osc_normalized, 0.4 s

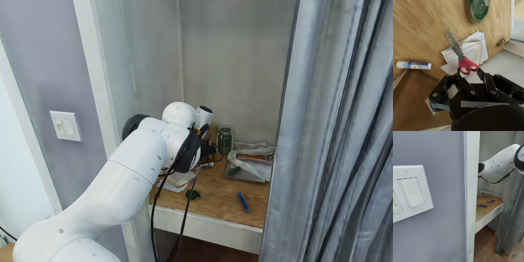R 700 308 95, -12 37 -92, -92 32 24, 54. Camera -82 -344 761, 74 52 -42, 57 -82 -2

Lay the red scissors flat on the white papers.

[0.020, 0.276, -0.001, 0.139, -0.195, 0.367, 0.68]
